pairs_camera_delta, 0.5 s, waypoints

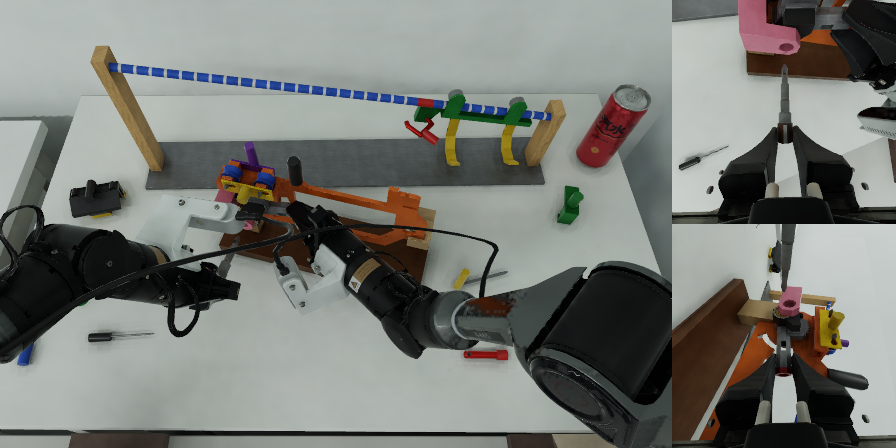R -47 -12 682, -64 -57 52, -21 -53 -82, 18. L -159 82 631, 27 24 93, 94 12 -31, 18. Camera 705, -1 -50 -87

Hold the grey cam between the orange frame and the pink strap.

R: position x=-4 y=-3 z=-7 rotation rx=+0.2 ry=-0.1 rz=-0.1 grip=-14 | L: position x=+0 y=+0 z=-1 rotation rx=+0.5 ry=+0.1 rz=+0.2 grip=-14
